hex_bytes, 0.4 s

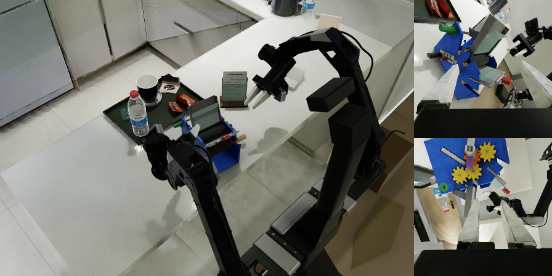R 153 960 999, -64 52 -57, 54 -22 -81, 32. L -67 946 834, 36 22 91, 61 -79 -4, 98. Camera 1148, 0 75 66, 100 0 0

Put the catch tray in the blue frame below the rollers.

9E9753656887B6B70BAA3800800800800800800000
